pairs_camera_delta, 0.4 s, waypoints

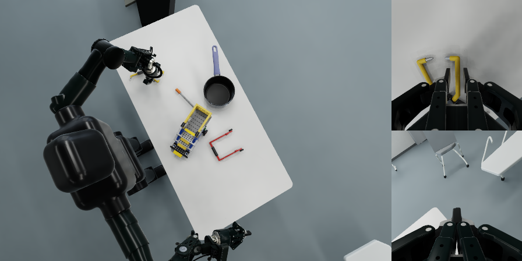R 232 453 1209, 90 0 43, -12 96 26, 0. L -232 -291 1529, 0 14 99, -54 83 -12, 24. Camera 1512, 0 -14 -99

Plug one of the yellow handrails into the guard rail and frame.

R: position x=+0 y=+0 z=+0 | L: position x=+0 y=+3 z=+11 rotation rx=-0.3 ry=-0.1 rz=+0.0
